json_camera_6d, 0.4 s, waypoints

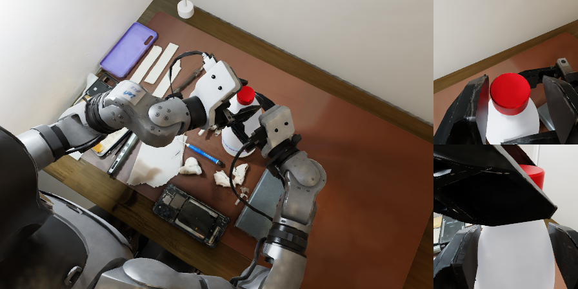R 49 -73 614, -57 -75 33, 82 -54 18, 56. L 56 -84 571, 82 -31 48, 47 84 -27, 46. Camera 755, 1 -32 -95
{"right": {"position": [0.049, -0.073, 0.614], "rotation": [-0.046, -0.373, -0.927, 0.820, -0.544, 0.179], "gripper": 0.056}, "left": {"position": [0.056, -0.084, 0.571], "rotation": [0.323, -0.446, -0.835, 0.471, 0.841, -0.267], "gripper": 0.046}}

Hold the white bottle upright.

{"right": {"position": [0.051, -0.072, 0.617], "rotation": [-0.039, -0.382, -0.924, 0.828, -0.530, 0.184], "gripper": 0.016}, "left": {"position": [0.055, -0.086, 0.571], "rotation": [0.314, -0.453, -0.834, 0.477, 0.835, -0.274], "gripper": 0.046}}
